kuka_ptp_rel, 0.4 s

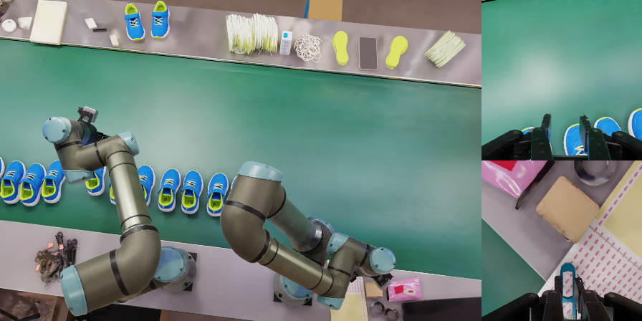R joints -16 -122 158 -127 -90 -151, 76 -434 30, 0 0 -100, -72 70 0, 16. L joints 118 -95 115 -125 -103 -138, 399 509 229, 33 -9 -94, -26 -97 0, 35. Camera -132 -39 1714, 32 4 -95, 12 -99 0

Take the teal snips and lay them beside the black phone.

R: PTP_REL {A1 0.04, A2 -4.22, A3 -2.80, A4 7.04, A5 0.00, A6 0.04}
R: GRIP(0.4)
L: GRIP(35.5)
